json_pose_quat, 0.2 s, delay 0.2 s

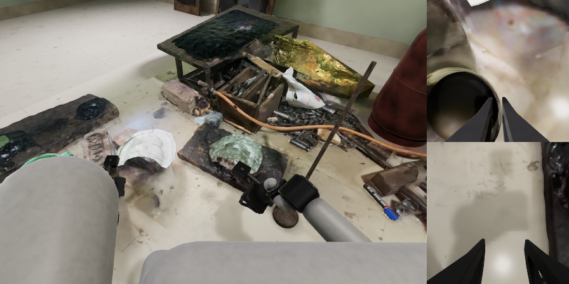R 400 -39 133, 29 41 -86, 81 -58 0, 39. L 492 423 38, 49 2 -87, 2 -100 -1, 9. Base. Camera 62 61 741, 69 1 -72, 1 -100 0
{"right": {"position": [0.400, -0.039, 0.133], "rotation": [0.121, -0.858, -0.441, -0.232], "gripper": 0.039}, "left": {"position": [0.492, 0.423, 0.038], "rotation": [0.009, -0.967, -0.006, -0.255], "gripper": 0.009}, "base": [0.000, 0.000, 0.000]}

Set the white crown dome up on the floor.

{"right": {"position": [0.399, -0.039, 0.133], "rotation": [0.122, -0.858, -0.442, -0.231], "gripper": 0.040}, "left": {"position": [0.493, 0.422, 0.039], "rotation": [0.006, -0.967, -0.006, -0.256], "gripper": 0.027}}
